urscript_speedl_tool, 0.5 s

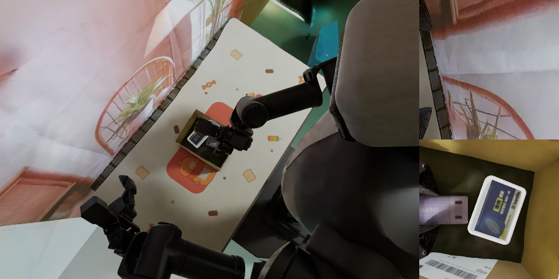R 32 999 222, -21 97 14, 38 -5 93, 36. L -320 798 48, -52 59 62, 76 0 64, 92. Camera 1031, 0 97 24, 100 0 0

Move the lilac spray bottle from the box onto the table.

speedl(in_tool([0.045, 0.001, -0.179, -0.01, 0.00, 0.00]), a=5) # right
rq_move(189) # right
speedl(in_tool([0.000, 0.000, 0.000, 0.00, 0.00, 0.00]), a=5) # left
rq_move(0) # left
